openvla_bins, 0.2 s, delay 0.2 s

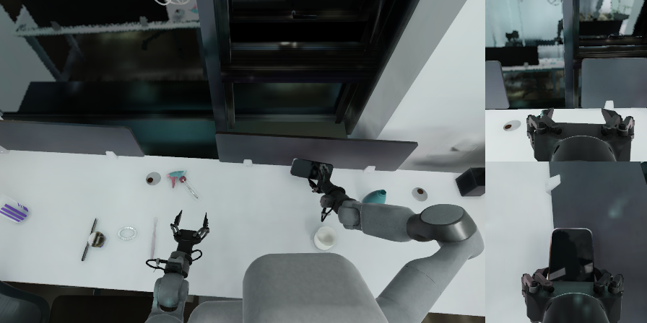R 292 40 1345, -29 -46 84, 13 -89 -45, 85. L -175 185 1140, 11 -72 69, 99 9 -6, 89. Camera 1301, -1 -49 -87

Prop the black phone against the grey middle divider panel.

127 127 141 138 129 122 200 128 128 128 128 128 128 255
